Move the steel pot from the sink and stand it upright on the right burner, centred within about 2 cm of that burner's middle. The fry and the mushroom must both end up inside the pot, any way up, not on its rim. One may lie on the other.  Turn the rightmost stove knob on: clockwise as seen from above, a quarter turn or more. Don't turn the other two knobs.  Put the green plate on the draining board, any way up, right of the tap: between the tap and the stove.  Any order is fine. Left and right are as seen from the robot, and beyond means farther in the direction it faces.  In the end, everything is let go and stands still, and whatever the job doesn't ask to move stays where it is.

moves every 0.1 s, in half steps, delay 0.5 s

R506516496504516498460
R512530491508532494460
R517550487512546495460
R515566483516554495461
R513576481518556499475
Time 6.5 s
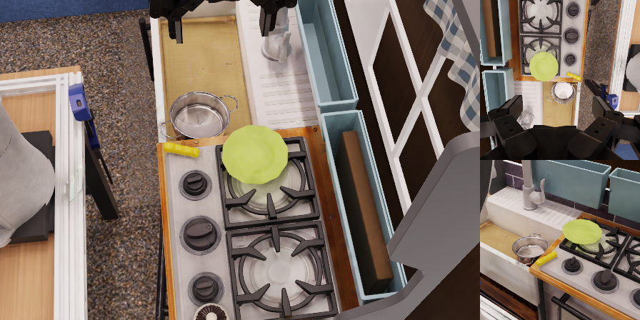C562 R492630355495600500401495484085e379541339

R515578483518558499487
R515576483520558501500
R515574485520558501500
R513572485520558503500
R511570485520556505500
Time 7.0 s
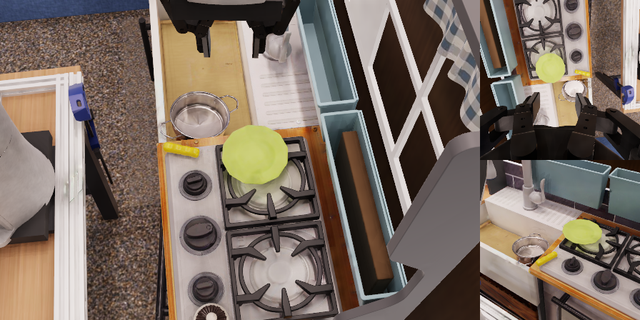C562 R496635353501600507400501508033e380541340

R509570486522556507500
R509568486522556507500
R507568486522556507500
R505568484522556509500
R503566486521556511500
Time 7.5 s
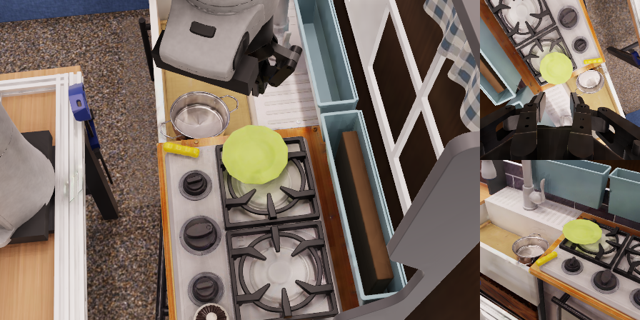C562 R499646350507598517409500541032e384539341

R501564486523556511500
R499562486523556511500
R497562488523554513500
R494560492523554515500
R494560496525552515500
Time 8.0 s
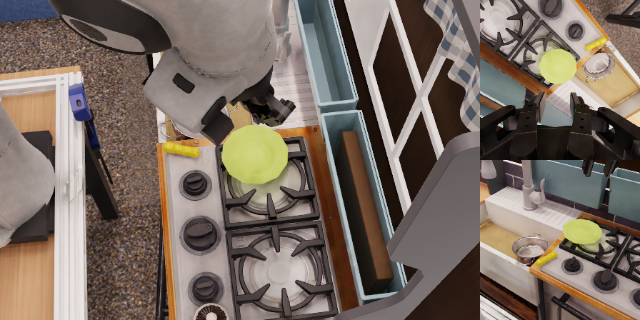C562 R500655348513595528427490568032e391537340

R494558498525552517500
R490558497525550519500
R488558495525548519500
R486556495525548521500
R484560495525548521500
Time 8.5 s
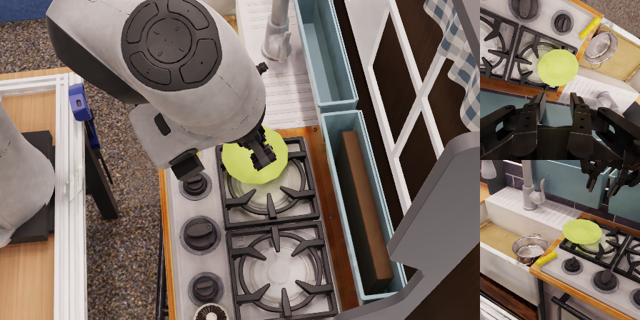C562 R501663346519590538454474585032e399535339

R482562493525546521500
R480566493525544521500
R478568493527542523500
R478568495529540523500
R482568495531540524500
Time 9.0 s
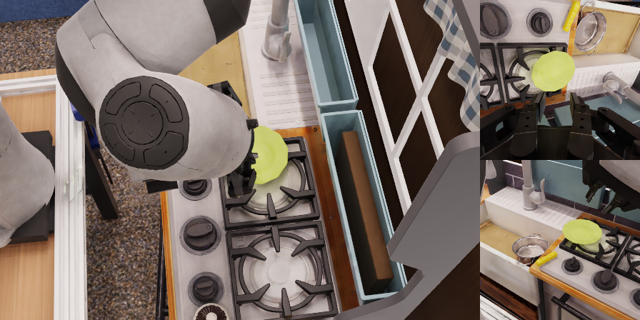C562 R499671345524584548485455588032e407534336

R490566495529536521500
R494564494525532521500
R498554494519522517500
R504550496511514511500
R508542498506506504500
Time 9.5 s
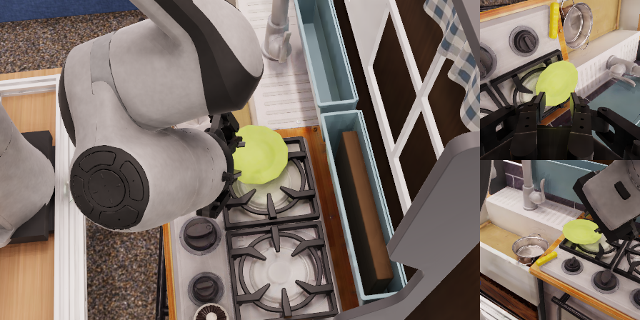C562 R495680345529578555517439578032e419534336

R508538502
R508536504
R508534508
R507534510
R507534512
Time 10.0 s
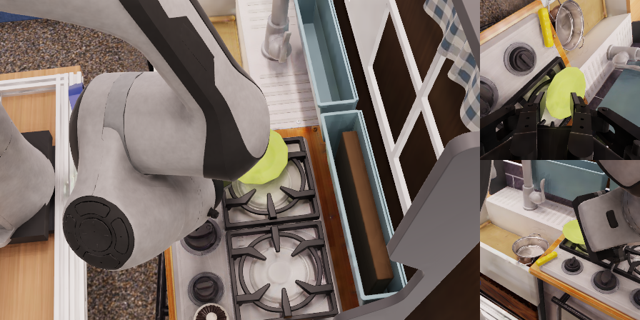C562 R494687345531575559533433567032e431536336

R505530510
R504526508
R502522506
R502518506
R502516504
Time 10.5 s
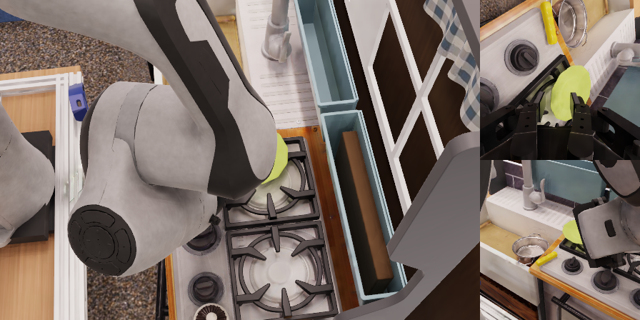C562 R495690345532574559534433566032e437537337

R502512502
R502508500
R500502500
hold
hold
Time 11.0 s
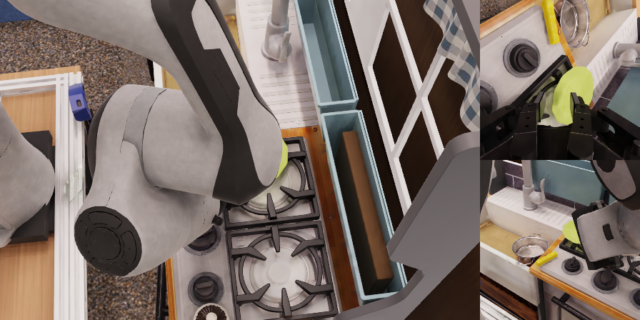C562 R495693346531574559533433566032e441539338

hold
R504502500
R506508500
R508508506
R509508510
R511508517
R500500500
hold
R495500490
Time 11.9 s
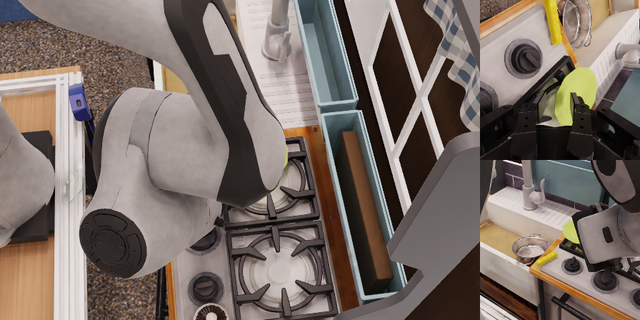C562 R496694346531574559534433566032e443539339

R495500490
R498500496
R502498500
hold
R506498506
R507498510
R507498510
R507498510
R506498506
R504498504
R502498504
R502498504
